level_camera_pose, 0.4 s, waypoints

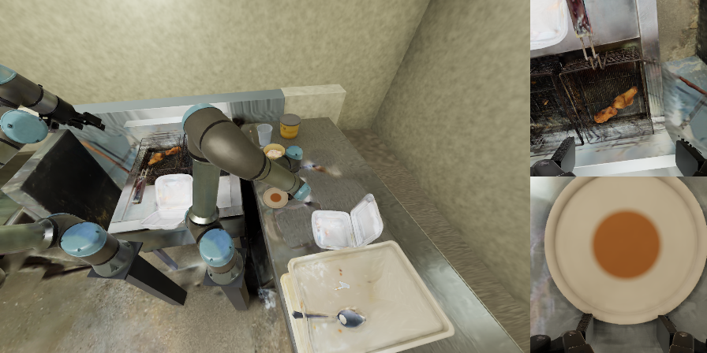R 132 888 665, 0 100 0, -25 0 97, 60. L -703 464 685, 2 87 50, -100 0 4, 87. Camera 898, 0 74 67, 100 0 0
R533722416500600500475500597060 L324616421502587550400500504087

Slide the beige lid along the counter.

R526722415500600500475500597060
